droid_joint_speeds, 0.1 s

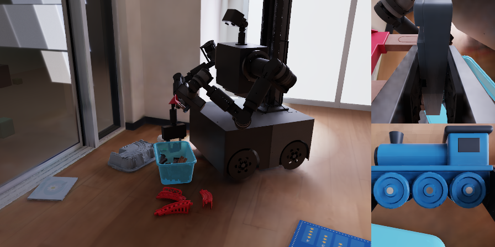R joints 148 -79 -15 72 66 -59 -23, 349 -186 60, -1 7 -100, -100 -9 0, 66. L joints -128 -78 129 -103 -82 84 85, 349 80 436, -22 -81 -55, -64 54 -54, 11. Camera 944 1683 950, -32 -88 -34, -94 34 0

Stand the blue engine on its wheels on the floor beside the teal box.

[-0.07, -0.03, -0.05, -0.14, -0.02, 0.13, -0.03, 0.29, 0.00, 0.00, 0.00, 0.00, 0.00, 0.00, 0.00, 1.00]
